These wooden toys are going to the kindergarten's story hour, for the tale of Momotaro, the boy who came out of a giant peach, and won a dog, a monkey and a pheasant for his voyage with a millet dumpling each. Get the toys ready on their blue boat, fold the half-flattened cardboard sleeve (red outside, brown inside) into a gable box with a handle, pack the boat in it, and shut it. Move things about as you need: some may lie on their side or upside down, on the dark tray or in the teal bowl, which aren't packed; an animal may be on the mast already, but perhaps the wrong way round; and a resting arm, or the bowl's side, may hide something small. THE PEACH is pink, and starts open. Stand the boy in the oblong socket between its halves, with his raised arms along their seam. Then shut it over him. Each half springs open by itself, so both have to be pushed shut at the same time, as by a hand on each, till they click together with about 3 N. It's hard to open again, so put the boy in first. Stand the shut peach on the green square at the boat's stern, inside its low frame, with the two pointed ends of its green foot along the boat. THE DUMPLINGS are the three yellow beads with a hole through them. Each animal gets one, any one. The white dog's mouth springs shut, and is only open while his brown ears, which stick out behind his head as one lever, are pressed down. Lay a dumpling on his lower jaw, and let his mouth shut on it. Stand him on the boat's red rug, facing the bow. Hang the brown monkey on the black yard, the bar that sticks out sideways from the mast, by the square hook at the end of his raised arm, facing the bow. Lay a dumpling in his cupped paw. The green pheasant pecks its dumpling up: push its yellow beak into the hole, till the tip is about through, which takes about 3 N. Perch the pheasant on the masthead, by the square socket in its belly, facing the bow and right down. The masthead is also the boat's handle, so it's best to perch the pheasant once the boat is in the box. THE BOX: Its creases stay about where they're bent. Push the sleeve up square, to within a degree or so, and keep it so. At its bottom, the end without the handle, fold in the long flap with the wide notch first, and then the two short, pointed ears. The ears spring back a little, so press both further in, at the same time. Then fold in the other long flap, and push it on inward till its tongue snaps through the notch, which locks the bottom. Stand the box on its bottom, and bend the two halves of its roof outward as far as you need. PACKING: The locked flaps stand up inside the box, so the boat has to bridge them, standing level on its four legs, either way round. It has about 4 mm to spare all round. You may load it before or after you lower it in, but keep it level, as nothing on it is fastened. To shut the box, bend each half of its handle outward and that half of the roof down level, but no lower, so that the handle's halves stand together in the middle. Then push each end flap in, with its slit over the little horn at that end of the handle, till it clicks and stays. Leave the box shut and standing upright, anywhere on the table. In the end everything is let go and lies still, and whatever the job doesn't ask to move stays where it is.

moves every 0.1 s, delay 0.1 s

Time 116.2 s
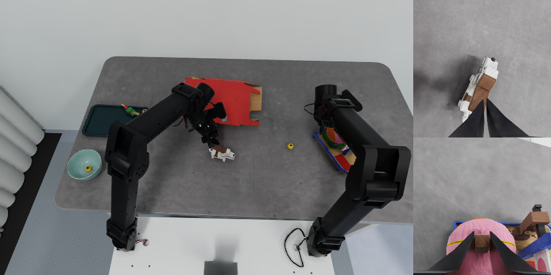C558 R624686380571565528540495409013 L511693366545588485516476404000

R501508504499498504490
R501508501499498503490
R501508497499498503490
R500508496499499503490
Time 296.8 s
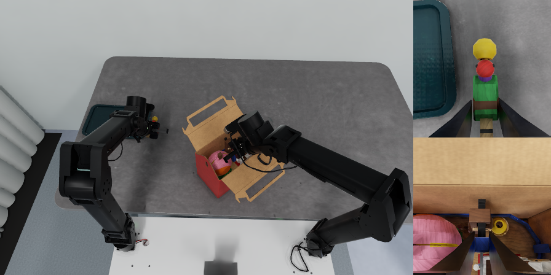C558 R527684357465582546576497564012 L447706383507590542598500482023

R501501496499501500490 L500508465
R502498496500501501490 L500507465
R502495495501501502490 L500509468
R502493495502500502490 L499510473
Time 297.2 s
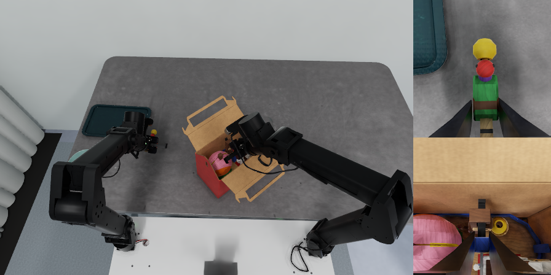C558 R528684356465581547578497563012 L447708369508590542598500482023

R500493497 L499508483
R499490498502499503490 L499510493
R498487498503499504490 L500513498
R498488499503499504490 L500511498
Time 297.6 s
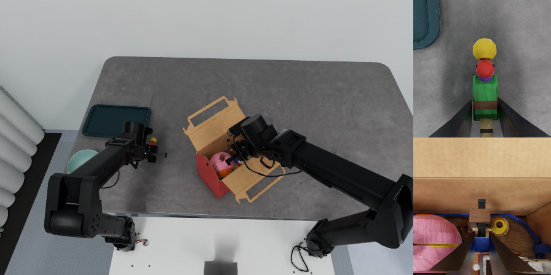C558 R530683355465580548578496563012 L447712365508590542598500482023

R497487500502499503490 L499508499
R496485501502499503490 L499507500
R496484501502499503490 L499507499
R496486501502499503490 L499504499
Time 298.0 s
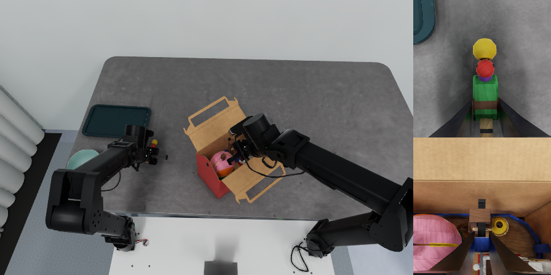C558 R530680354465580549578496563012 L447715365508590542598500482023

R496486501 L499503499
R496486501 L499504499
R495484501 L499505498
R495484501501499503490 L499505498
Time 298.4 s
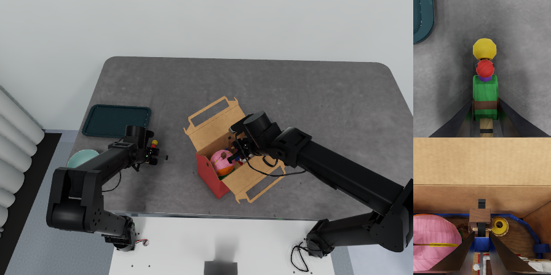C558 R530678354465580549578496563012 L447716365508590542598500482023

R495488501 L499504498
R496492501 L499503498
R496494500 L499503497
R495493500 L499503497
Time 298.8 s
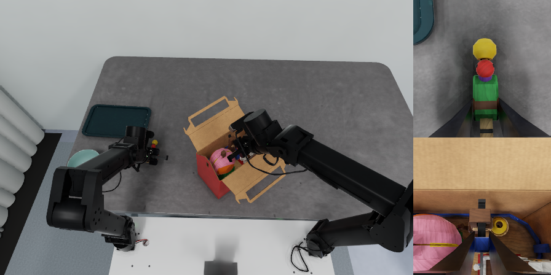C558 R530676354465580549578496563012 L447716365508590543598500482023

R495493501501499503490 L499503497
R495493501501499503490 L499503497
R495493501502499503490 L499503497
R495493501502499503490 L499503497
R495493501501499503490 L499503497
R495492502501499503490 L499503497
R495492502502499503490 L499502497
R495493501502499503490 L499502497
R495493502501499503490 L499502497
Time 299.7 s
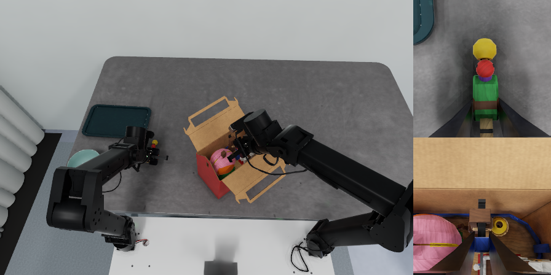C558 R530677354465580549578496563012 L447716365508590544598500482023

R495493502501499503490 L499502497
R495493501502499503490 L499503497
R495493501502499503490 L499502497
R495493502501499503490 L499502497
R495492502501499503490 L499502497
R495492502502499503490 L499502498
R495493501501499503490 L499502497
R495493501501499503490 L499502497
R495494501501499503490 L499502497
R495485501502500504490 L499502497498500500519
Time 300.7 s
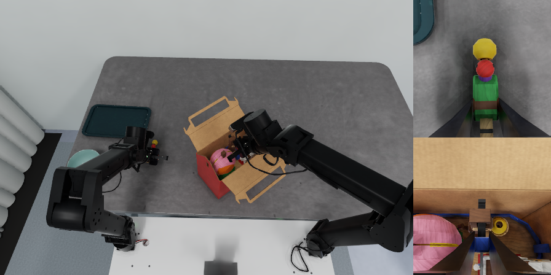C558 R530676354465580549578496563012 L447716365508590544598500482023

R496477500503500504490 L499502497498500500519
R496471500503501505490 L499501499499500500514
R497468499503501505490 L500498502
R497465499502500504490 L500498503
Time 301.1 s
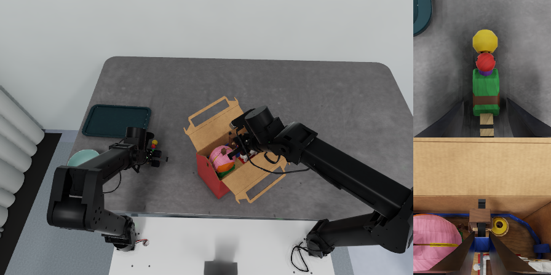C558 R530670354464578551579496562012 L447717364507591541598500482040

R497462499501500503490 L500498503
R497460500501499503490 L499491499
R497463500 L497485496
R498465499 L497478494
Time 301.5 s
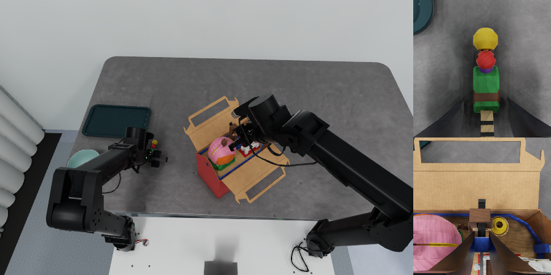C558 R529656354463577552579496561012 L446715362507591541599500483040

R498464499 L499475494
R498464499 L499466492
R498464498 L498459489
R498468498 L511468486506499499500
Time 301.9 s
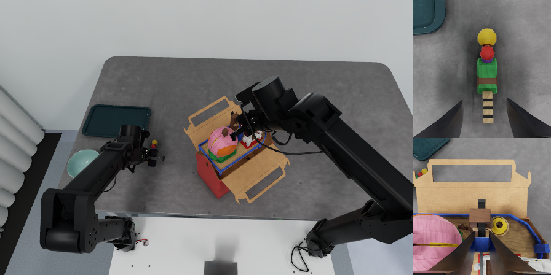C558 R529643355463577552579497561012 L445704359507591542599500484040

R498472498 L525481482511498497500
R499477498 L528489483512497496500
R504476500500501501490 L526486487515495493500
R508474502500503502490 L528484488517494491500
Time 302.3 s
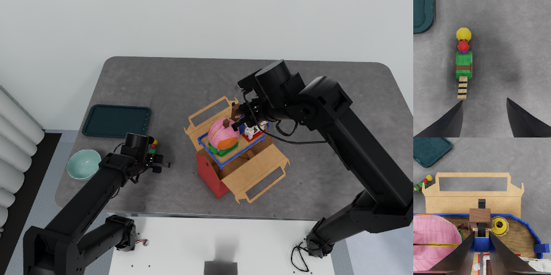C558 R530633354463577552579496561012 L455699350509584553599499484040

R508480502500503502490 L521487492513495492500
R518491504500506501490 L519486493512495490500
R529498507499509501490 L522485491513496488500
R527497507500509502490 L520486492511497488500
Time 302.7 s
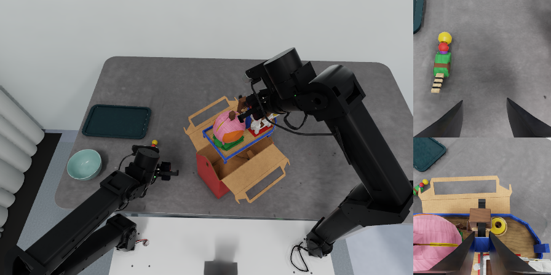C558 R537630356468578553584497555012 L463696344516574565599490486040

R528493506502509503490 L519486493510496487496
R529493507502509503490 L521485491511496485500
R525494507502508503490 L518487493509496486500
R526494507502509502490 L517486494508496485500
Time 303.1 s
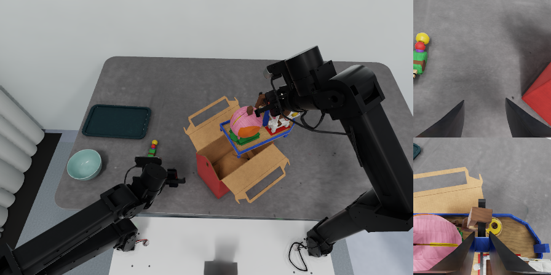C558 R549629358476578558590496543012 L470694340525565572597477487037

R530495507502510502490 L519485492509497483500
R526495506502508503490 L517486493508498485500
R527495506502509503490 L516486493506497484500
R529496507502510502490 L518486492506498482500
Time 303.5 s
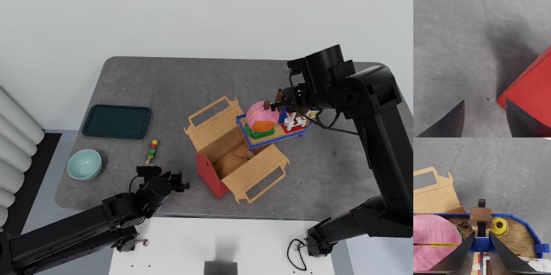C558 R561630360484578560595496531012 L477692336533555577592463487037

R524496506502508502490 L515487493505498484500
R526496506502509502490 L515486493504498484500
R530496507502510502490 L518485492504499482500
R526495506502509502490 L515488493503499484500
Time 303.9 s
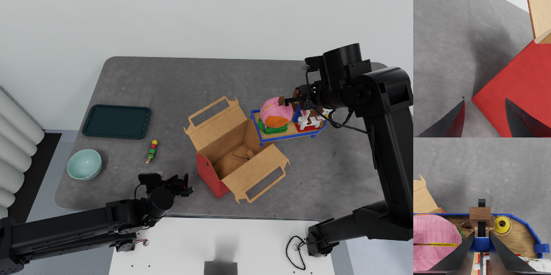C558 R572630361493578562599496516012 L483690332543544579583447485037

R526497506503509501490 L515488493502499483500
R530498506502510501490 L517487491501499482500
R526497506503509501490 L514488493501500484500
R525502505503508501490 L514487493501500483500
